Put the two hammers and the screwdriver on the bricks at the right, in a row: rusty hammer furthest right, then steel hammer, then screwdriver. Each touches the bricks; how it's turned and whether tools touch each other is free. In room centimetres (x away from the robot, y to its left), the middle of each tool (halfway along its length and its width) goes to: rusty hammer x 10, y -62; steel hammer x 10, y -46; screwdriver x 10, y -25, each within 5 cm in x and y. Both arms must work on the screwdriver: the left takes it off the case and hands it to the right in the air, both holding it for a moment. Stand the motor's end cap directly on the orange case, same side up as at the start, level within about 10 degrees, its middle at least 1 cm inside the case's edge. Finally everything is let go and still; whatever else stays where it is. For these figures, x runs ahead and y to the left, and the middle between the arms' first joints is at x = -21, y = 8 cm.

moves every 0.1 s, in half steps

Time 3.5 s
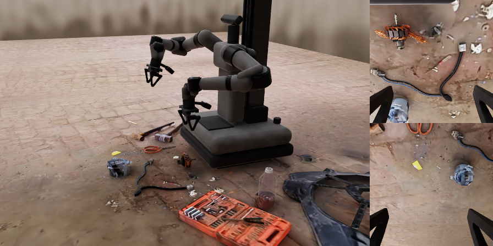C520 R453621724474596490535500406089e498581809 L505656654502600501535500406089e578586616

R497512514501516498466
R494524528499534497466
R491540548498554495480e535454532
R492550557498562493500e540440531
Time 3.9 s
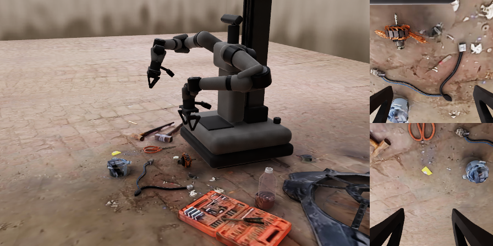C520 R452627730475597496508498400054e502577812 L505656654502600501535500406089e578586616

R486550567500568494500
R485546565498572495500
R489554566496574494500
R494560564494572494500
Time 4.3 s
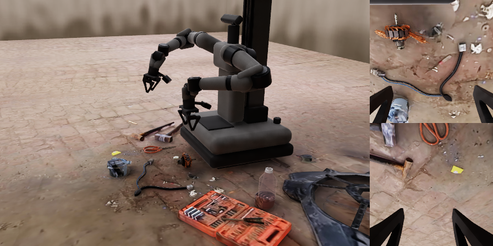C520 R450637743479598506458497409054e508570816 L505656654502600501535500406089e578586616

R494558564493572495500
R494556564493572495500e509488499
R495554562493570495500e505496498
R478542560493572502500
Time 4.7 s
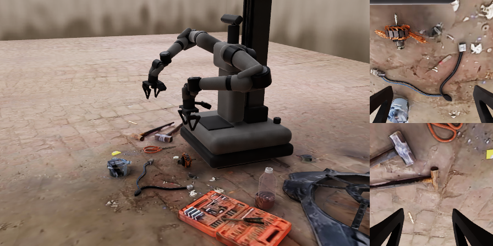C520 R450649757488599511419497442054e510569817 L505656654502600501535500406089e578586616

R473538556492572505500
R489554560491572501500
R495560562492572499500
R493558561493572502500
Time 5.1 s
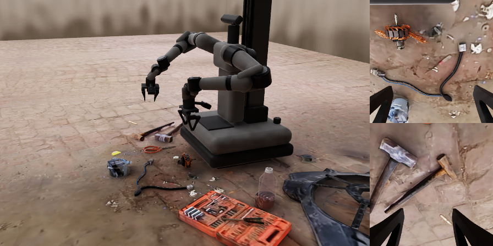C520 R447659769492599510401493490054e509573816 L505656654502600501535500406089e578586616

R490558562495572502500
R488554562494572504500e489530494
R491554561494568504500e491532495
R492548559496566505500
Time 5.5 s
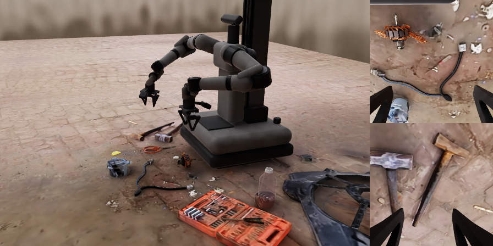C520 R444669780493599508409491540054e507580816 L505656654502600501535500406089e578586616

R489538547498554506500
R505542544500544500500
R510528525501524498500
R506510513503508499500
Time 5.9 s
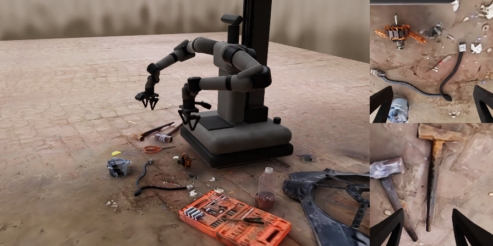C520 R444675786494599508421490560054e507586816 L505656654502600501535500406089e578586616

R502500505
R501498504
R501498504
R501498504
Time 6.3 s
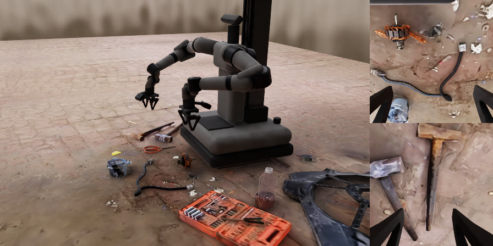C520 R444675787494599509421490561054e507586816 L505656654502600501535500406089e578586616

hold
hold
hold
R503528510504502499500
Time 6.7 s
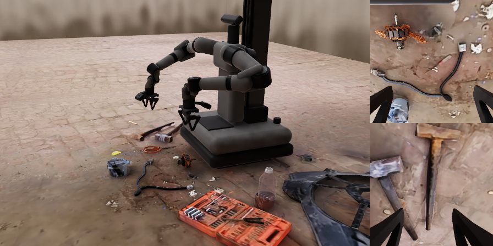C520 R444675787493599510421489561054e507588815 L505656654502600501535500406089e578586616

R506556519509504499500
R514592533514506497500
R521612535517506495500
R522618533516506497500
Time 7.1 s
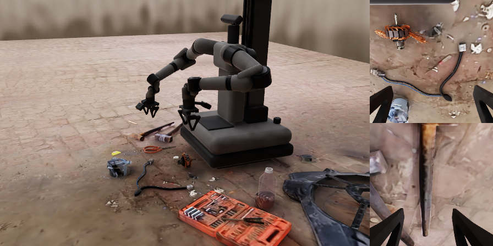C520 R445693794494598520424482563054e506599812 L505656654502600501535500406089e578586616

R516614531513504498500
R508602524509502499500
R502592511502500501500
R494574498
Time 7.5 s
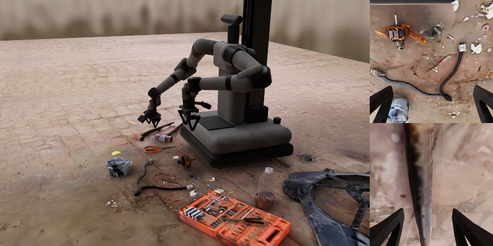C520 R447711802496595530427477564054e507612806 L505656654502600501535500406089e578586616

R494562498494498500500
R495546496494498500500
R495534492495496502500
R493518489495496502500
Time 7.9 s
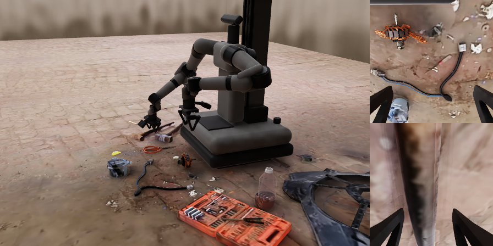C520 R447719803497596529427478565054e506616802 L505656654502600501535500406089e578586616

R495510492496496501500
R496506494496496501500
R495506492495496502500
R493504489495496502500
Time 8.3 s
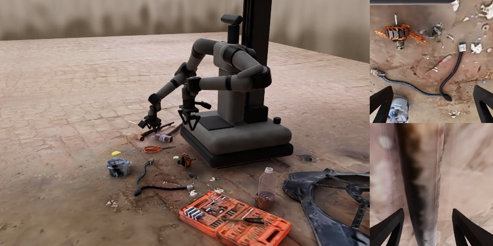C520 R447719803497596529427478565054e506616802 L505656654502600501535500406089e578586616

R493504489495494502500
R496504494
R498502495
hold
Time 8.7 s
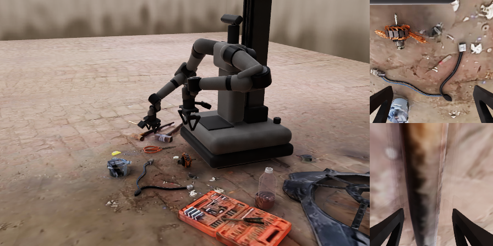C520 R446720801496596527426479564054e506616802 L505656654502600501535500406089e578586616

hold
R500502500500500500460
R500502500500500500460
R500500500500500500460
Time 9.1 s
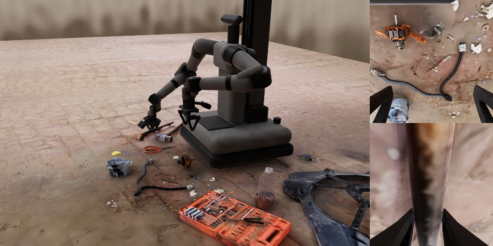C520 R446720801496596526426479564031e506617802 L505656654502600501535500406089e578586616

R499500504500500500470
R499500502500500500470
R499500502500500500470
R497482501
R497464503500496500490
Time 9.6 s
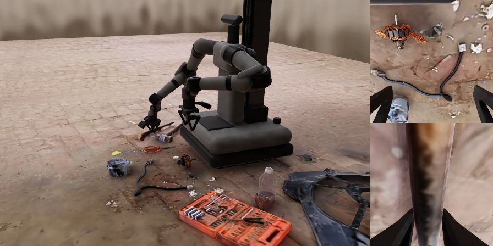C520 R448720800497597525425481563031e507615803 L505656654502600501535500406089e578586616

R493436514502488501490
R480414533505480504490
R473412546507476505490
R467418543504474506490
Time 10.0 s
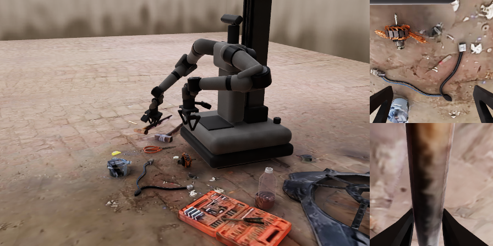C520 R448708804494597524416482551031e507604810 L505656654502600501535500406089e578586616

R472446524502484505490
R478470513502496505490
R483484505
R485486501
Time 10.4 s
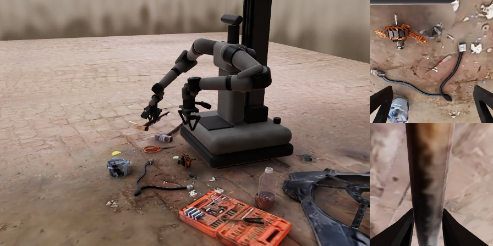C520 R447705806493597524414481547031e507600812 L505656654502600501535500406089e578586616

R487486502
R487486502
R487486502
R488488504
R492492504
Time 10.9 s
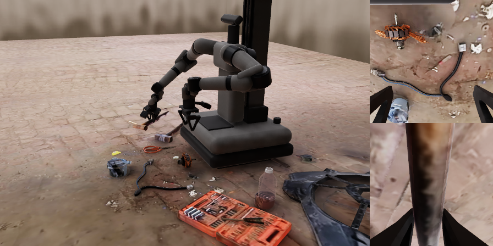C520 R445703805491597524414480547031e507599812 L505656654502600501535500406089e578586616

R497496503
hold
hold
R490500528502498505490
R480502556505496508490
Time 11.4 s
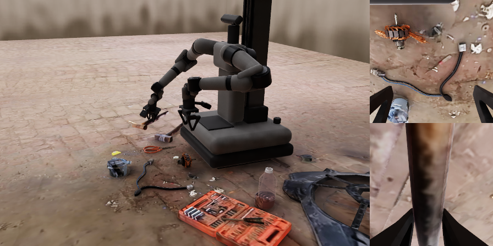C520 R444703808490596524414479546031e508599813 L505656654502600501535500406089e578586616

R465504596510492514490
R460504615511490517490
R460506624510488519490
R459506626510488519490
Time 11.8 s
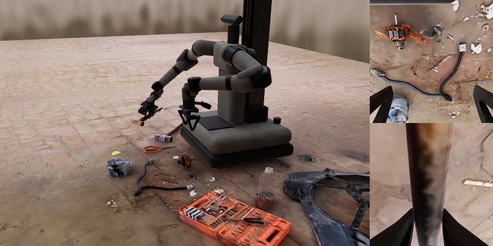C520 R435704830476593528414466539031e509599814 L505656654502600501535500406089e578586616

R464512617511490517490
R468520601509490516490
R478538562502490511490
R489552536500494506490
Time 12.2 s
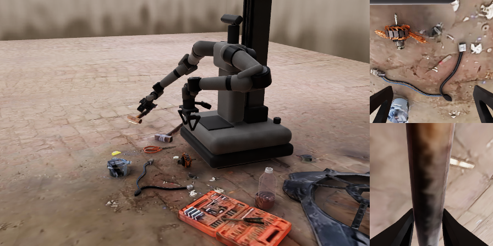C520 R428706850465588533416455532031e509608811 L505656654502600501535500406089e578586616

R498560510
R503558491
R496542482
R492528482
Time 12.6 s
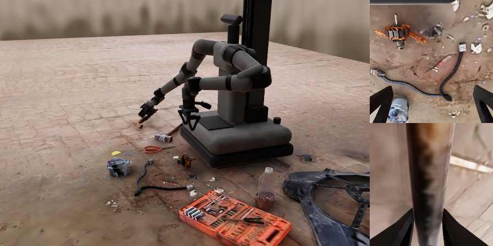C520 R428716852465588533416455532031e506618802 L505656654502600501535500406089e578586616

R491512488
R496506488
R497504490
R496500494
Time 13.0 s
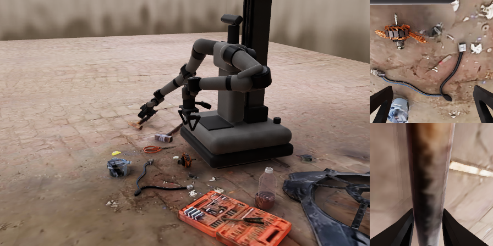C520 R428717851465588532416455532031e505619799 L505656654502600501535500406089e578586616

R497498497
hold
R496498499
R496496501
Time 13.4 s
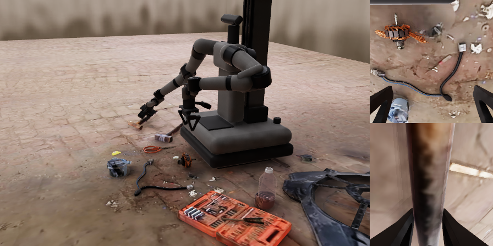C520 R428717850465588531416456532031e505619799 L505656654502600501535500406089e578586616

hold
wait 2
R498500499502498501524
R498500499502498501524
R501500498500500500520
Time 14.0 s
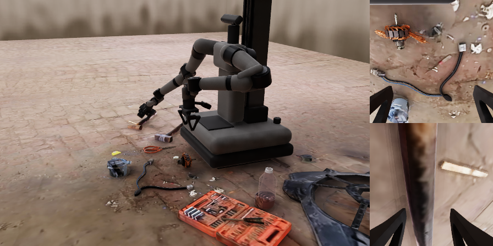C520 R426715851463587532417454530051e505619799 L505656654502600501535500406089e578586616

R508510496
R518518498
R517518493
R513514494
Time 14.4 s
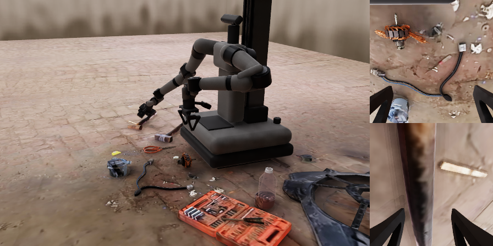C520 R427716851464588532416454530052e505617801 L505656654502600501535500406089e578586616

R513486494
R517464487
R531434496505504498500
R536410507507506498500
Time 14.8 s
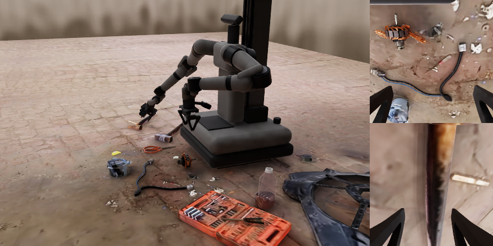C520 R431710842465590527415457531052e508606810 L505656654502600501535500406089e578586616

R551424478503504492500
R563442455500504487500
R568454429495504483500
R569458421492506482500
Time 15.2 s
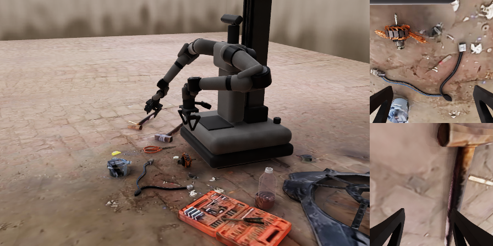C520 R444701826474594521411468534052e510588817 L505656654502600501535500406089e578586616

R570460419492506482500
R570462419493506483500
R572464413492506482500
R574466412490506480500
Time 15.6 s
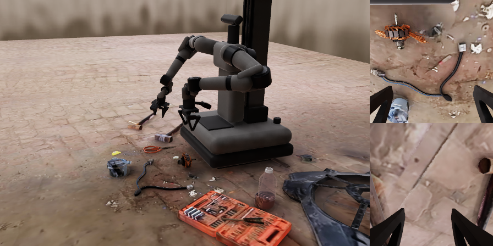C520 R459695804488599511409484538052e511578818 L505656654502600501535500406089e578586616

R570466417492504482500
R570468419492504482500
R559476436493506483500
R547480451496506488500
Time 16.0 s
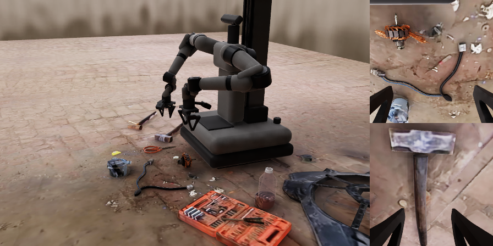C520 R471689786499600502409498541052e512574818 L505656654502600501535500406089e578586616

R525488484502504494500
R515496501
R505498517507502498500
R505498517505502498500
R505498517505502498500
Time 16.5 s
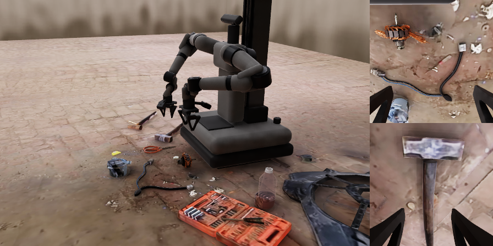C520 R473688784500600500409500541052e512574818 L505656654502600501535500406089e578586616

R505500517505502498500
R506500513505502498500
R504500506
hold
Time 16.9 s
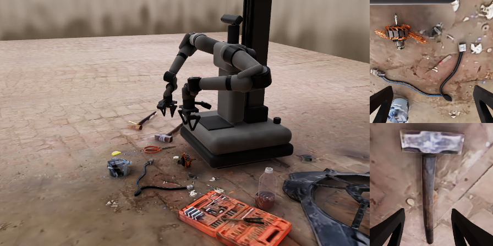C520 R474688785501600503409500542052e512574818 L505656654502600501535500406089e578586616

hold
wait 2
R507526511503500499500
R511554521
R518584526503498499500
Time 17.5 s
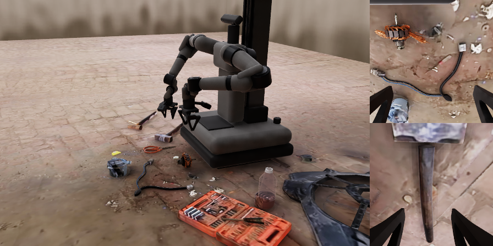C520 R476695791503600507410500543052e512578818 L505656654502600501535500406089e578586616

R519598518500496500500
R511596504
R506588496495498502500
R500572489493498502500
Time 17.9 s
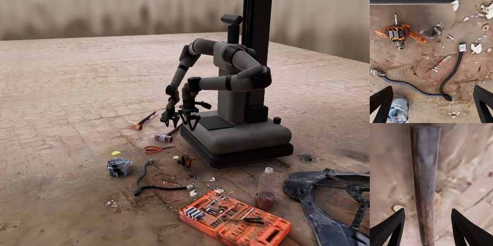C520 R479712796504599510410499543052e511591816 L505656654502600501535500406089e578586616

R500560483493496502500
R499544480493498502500
R499534480491498501500
R497520480491498501500
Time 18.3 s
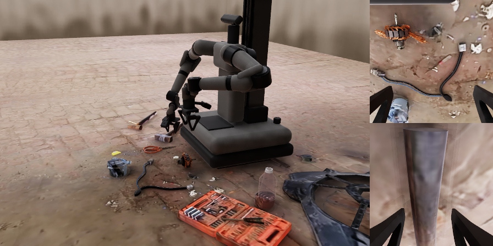C520 R479720796504599510409500542052e512598815 L505656654502600501535500406089e578586616

R495508483493498502500
R493504483493498502500
R495504485493498502500
R495502485495498502500
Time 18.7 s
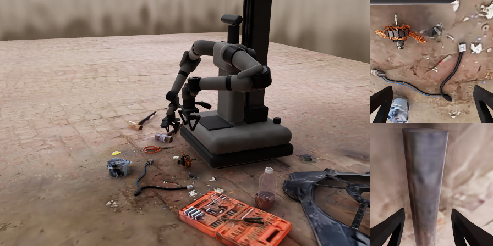C520 R479720796504599509409500543052e512598815 L505656654502600501535500406089e578586616

R495504485495496502500
R496502488
R500502489
R501502496
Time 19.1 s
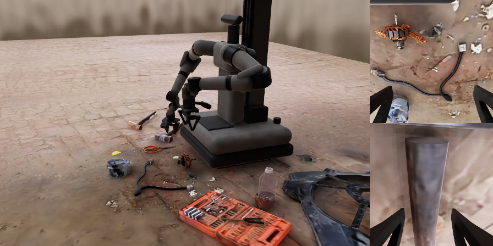C520 R478721795503600508409500541052e512599815 L505656654502600501535500406089e578586616

hold
hold
hold
R499500497500500500460
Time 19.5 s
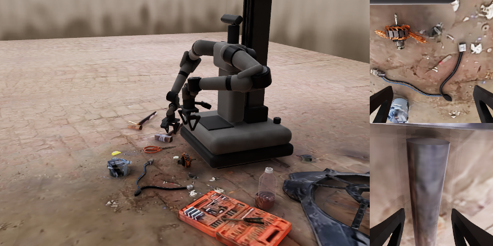C520 R478721794503600508409500541045e512599815 L505656654502600501535500406089e578586616

R498500499500500500460
R500500500500500500462
R497498501499500502470
R497498501499500502470
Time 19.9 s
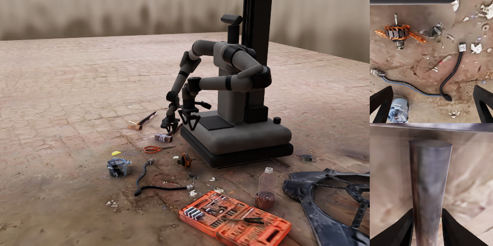C520 R479721794504600507409500541031e512598815 L505656654502600501535500406089e578586616

R498500499500500500470
R499480497
R497460503
R488430504499496502490
R467408520504492506490
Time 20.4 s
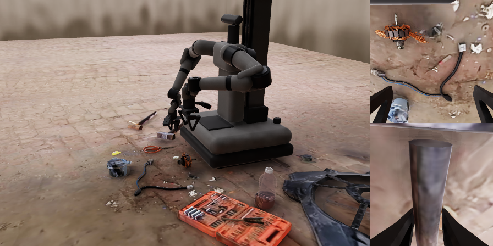C520 R482714792506600504408504539031e512593816 L505656654502600501535500406089e578586616

R454404528506492506490
R458414523504492506490
R477450517504496501490
R489478513
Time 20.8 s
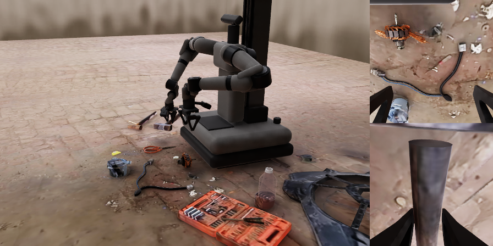C520 R477702794504600505406502535031e512582818 L505656654502600501535500406089e578586616

R492492510
R490492509
R490490509
R488490509
R488492509
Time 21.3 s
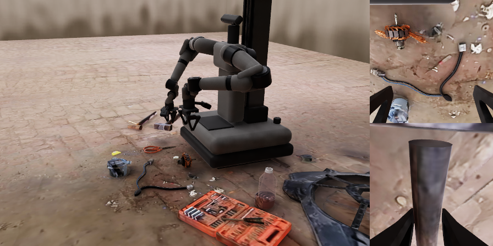C520 R477702794504600505406502535031e512581818 L505656654502600501535500406089e578586616

R491492507
R494496506
R496496505
R497498503
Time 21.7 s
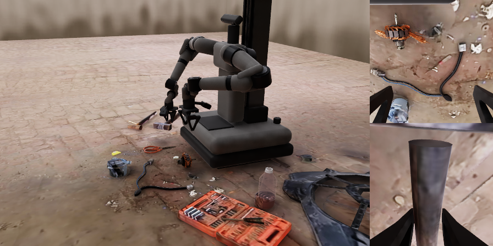C520 R476701794503600506406501535031e512581818 L505656654502600501535500406089e578586616

hold
hold
hold
hold
R474500512 L511504476499482502460
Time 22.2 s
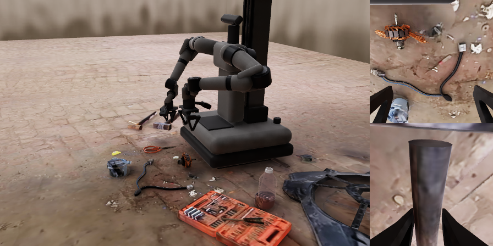C520 R475701795504600506406502535031e512582818 L505656653501600501537501407081e579583616

R446502521500498500490 L521506452501462503460
R409500533 L539512423499444502472
R391500531499496504490 L546514408499434502492
R388506521494494504490 L554514398497428501500
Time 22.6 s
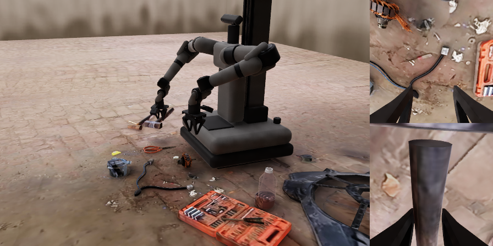C520 R458701805504599510406500535031e509586816 L511659638497600503572504430044e585562618

R392512512492492504490 L556514399497424501500
R416528504493492502490 L549510394495424502500
R434540500493494502490 L546510389494424504500e522464523
R465554490492494499490 L545510393494424504500e522482516
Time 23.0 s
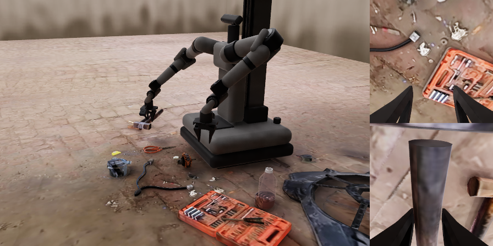C520 R441706810503600510406499533031e505597811 L523662618496600499598504479044e588550624

R483564481494494500490 L535506396495424507500
R499562478494496500490 L533504397495424509500
R504556476492496499490 L548514396494422504500
R498540482494494500490 L547514398493422502500
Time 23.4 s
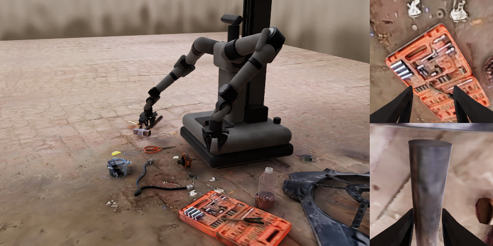C520 R442717810504600508406501533031e504607806 L532664597494599492593508535044e589549625

R492526487496494501490 L542512400493424502500
R492510487495496502490 L541514404495424502500
R493504483495496502490 L546516402495424502500
R495502483495496502490 L543516405494426500500
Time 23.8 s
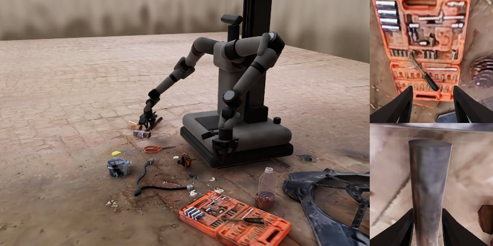C520 R441719810504600509406501533031e504609805 L542667577501599486560511579044e589554622

R495502485495496502490 L538514407494428500500
R494502487495496502490 L523510425495442502500
R494502487495496502490 L524512440496454501500
R495500490 L510510472500476500500
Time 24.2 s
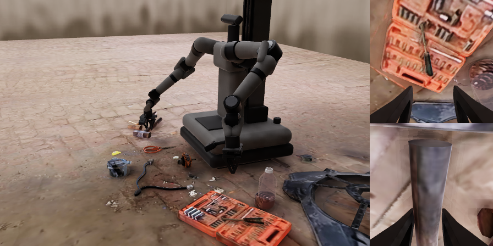C520 R441720809503600507405501532031e504609805 L548669562506598483526515595044e586562620

R496500494 L501506492500492500500
R497500497
hold
hold
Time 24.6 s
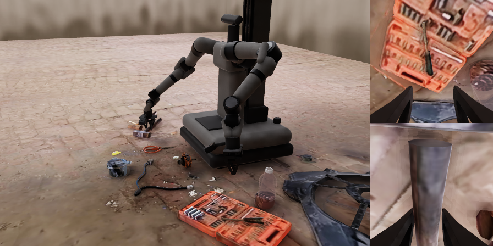C520 R441720808503600507405501531031e504609805 L548669561507598483524515596044e586563619

hold
hold
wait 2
R500500500500500500522
R500500500500500500522
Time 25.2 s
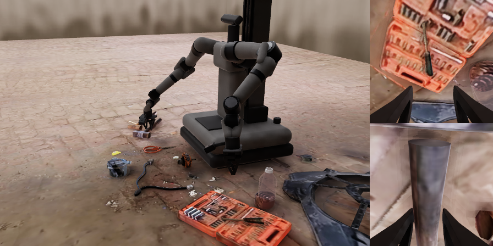C520 R439719808502600507405499532040e504609805 L547669562507598483524515596044e586563619

R500500500500500500519
R517512495
R519514494
R518514496
